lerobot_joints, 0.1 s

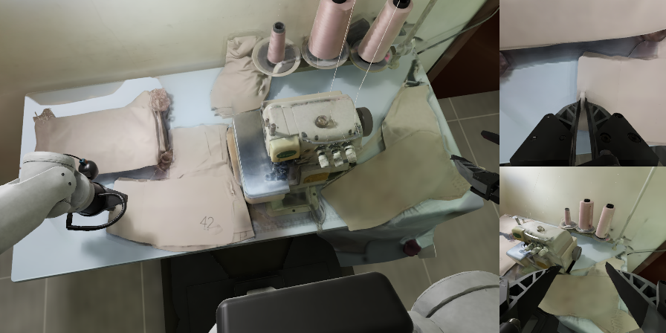R joints -131 -64 168 -130 16 47 81, 259 -401 282, 76 30 -57, 38 -92 3, 82. L joints 154 17 -118 -108 -123 44 29, 322 353 33, 4 0 -100, -11 -99 0, 9. Camera 116 32 801, 31 -5 -95, -16 -99 0
{"right_j1.pos": -130.6, "right_j2.pos": -63.6, "right_j3.pos": 167.6, "right_j4.pos": -129.9, "right_j5.pos": 15.7, "right_j6.pos": 47.4, "right_j7.pos": 81.2, "right_grip.pos": 100, "left_j1.pos": 153.6, "left_j2.pos": 16.7, "left_j3.pos": -118.4, "left_j4.pos": -108.2, "left_j5.pos": -123.0, "left_j6.pos": 44.1, "left_j7.pos": 28.7, "left_grip.pos": 11}

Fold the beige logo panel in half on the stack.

{"right_j1.pos": -130.6, "right_j2.pos": -63.6, "right_j3.pos": 167.6, "right_j4.pos": -129.9, "right_j5.pos": 15.7, "right_j6.pos": 47.4, "right_j7.pos": 81.2, "right_grip.pos": 100, "left_j1.pos": 148.6, "left_j2.pos": 13.2, "left_j3.pos": -118.4, "left_j4.pos": -111.7, "left_j5.pos": -125.3, "left_j6.pos": 47.2, "left_j7.pos": 33.0, "left_grip.pos": 0}
